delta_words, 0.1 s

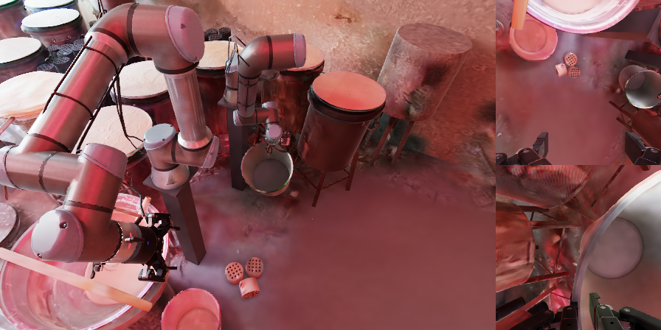R 132 1087 1184, 2 80 60, -20 59 -78, 17. L -179 640 318, 36 86 36, -1 -39 92, 88. Camera 1602, 0 73 68, 100 0 0

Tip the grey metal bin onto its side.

R left 17 down 12 near 77 tipaway 7 tipright 1 open 1 L right 0 tipaway 0
